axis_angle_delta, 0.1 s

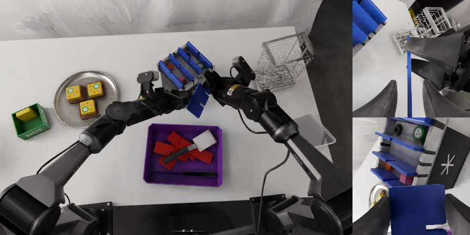R 374 -98 240, 63 41 -66, -32 -64 -70, 55. L 328 -22 270, 47 -77 -43, -35 -61 71, 27. Camera -2 0 906, 38 1 -93, -4 -100 -2

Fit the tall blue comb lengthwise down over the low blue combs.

right position: 0.0 0.0 0.0; rotation: -0.07 -0.38 0.92 0.2; gripper: 1.4
left position: 0.0 0.0 0.0; gripper: 2.6
